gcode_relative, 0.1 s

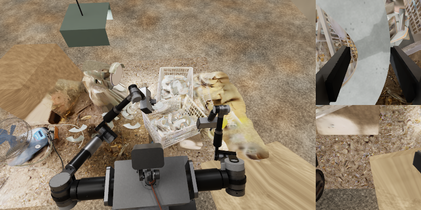R 387 -411 372, -3 1 -100, 0 -100 -1, 82. L 512 -33 546, 11 -36 -93, -99 -1 -12, 34. Camera -108 -27 1576, 52 -3 -85, -7 -100 0

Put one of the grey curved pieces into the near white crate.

T2 G91 G1 X1.1 Y-5.1 Z-5.2 A-0.2 B0.0 C-0.1 S0.0
